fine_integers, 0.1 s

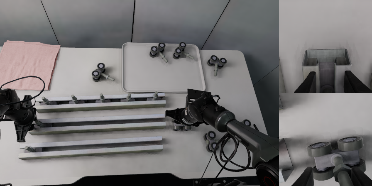R 267 -223 79, 14 -4 -99, -18 -98 1, 39. L 263 347 54, -1 0 -100, 100 3 -1, 30. Camera 28 22 843, 42 -9 -90, -3 -100 9
26674,-22309,7908,30938,-2736,2274,3867,26292,34736,5427,-21797,-22546,100,2968

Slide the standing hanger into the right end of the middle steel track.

26675,-22309,7909,30939,-2712,2274,3881,25992,34644,4327,-21744,-22437,352,3022
